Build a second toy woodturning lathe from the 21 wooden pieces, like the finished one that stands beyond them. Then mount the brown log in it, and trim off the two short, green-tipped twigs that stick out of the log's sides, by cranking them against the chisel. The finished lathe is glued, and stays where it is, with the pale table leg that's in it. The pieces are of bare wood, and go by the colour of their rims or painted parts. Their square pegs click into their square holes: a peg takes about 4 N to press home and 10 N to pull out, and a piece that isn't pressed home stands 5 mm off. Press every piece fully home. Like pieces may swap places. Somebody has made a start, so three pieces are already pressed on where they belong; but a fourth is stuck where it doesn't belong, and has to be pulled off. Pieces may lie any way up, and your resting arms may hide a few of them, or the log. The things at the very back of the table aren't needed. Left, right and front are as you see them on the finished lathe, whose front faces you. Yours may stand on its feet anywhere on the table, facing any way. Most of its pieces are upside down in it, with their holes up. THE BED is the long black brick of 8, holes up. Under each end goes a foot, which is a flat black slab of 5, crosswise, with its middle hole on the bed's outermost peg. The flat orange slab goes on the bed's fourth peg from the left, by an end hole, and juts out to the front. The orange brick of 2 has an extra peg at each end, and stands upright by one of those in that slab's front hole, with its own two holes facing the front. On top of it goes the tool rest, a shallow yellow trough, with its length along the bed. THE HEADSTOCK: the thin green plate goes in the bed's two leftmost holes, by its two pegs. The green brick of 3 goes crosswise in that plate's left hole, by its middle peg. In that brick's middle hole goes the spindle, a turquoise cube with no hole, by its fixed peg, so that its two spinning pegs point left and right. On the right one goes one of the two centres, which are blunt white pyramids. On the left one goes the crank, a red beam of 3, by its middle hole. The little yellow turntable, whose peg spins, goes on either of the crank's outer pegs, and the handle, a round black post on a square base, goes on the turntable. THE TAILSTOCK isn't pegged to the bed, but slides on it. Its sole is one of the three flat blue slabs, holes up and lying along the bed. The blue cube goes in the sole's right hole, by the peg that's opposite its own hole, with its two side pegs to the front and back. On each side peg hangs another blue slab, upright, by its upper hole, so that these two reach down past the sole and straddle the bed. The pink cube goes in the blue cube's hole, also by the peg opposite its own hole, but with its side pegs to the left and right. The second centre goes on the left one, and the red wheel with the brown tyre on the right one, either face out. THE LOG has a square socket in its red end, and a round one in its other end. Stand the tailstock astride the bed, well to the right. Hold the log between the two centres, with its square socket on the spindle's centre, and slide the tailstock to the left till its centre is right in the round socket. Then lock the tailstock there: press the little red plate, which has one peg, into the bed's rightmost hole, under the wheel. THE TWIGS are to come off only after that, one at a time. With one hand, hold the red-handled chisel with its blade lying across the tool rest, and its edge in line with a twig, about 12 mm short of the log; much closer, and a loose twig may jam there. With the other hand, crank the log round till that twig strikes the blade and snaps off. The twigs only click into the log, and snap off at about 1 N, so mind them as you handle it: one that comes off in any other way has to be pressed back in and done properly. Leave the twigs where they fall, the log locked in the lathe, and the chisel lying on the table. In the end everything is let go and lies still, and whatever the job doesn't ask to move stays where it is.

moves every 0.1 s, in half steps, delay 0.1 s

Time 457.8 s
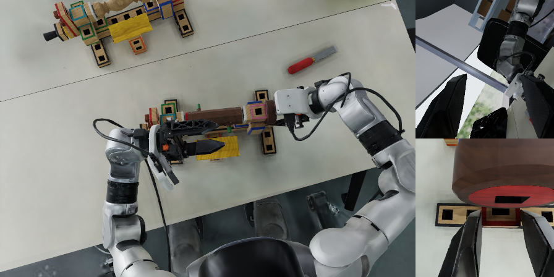C580 R538696300437577492488500599031e586649263 L508648280597478509523588458049e460676238

R500492502
R497492503
R497492503
R497492503
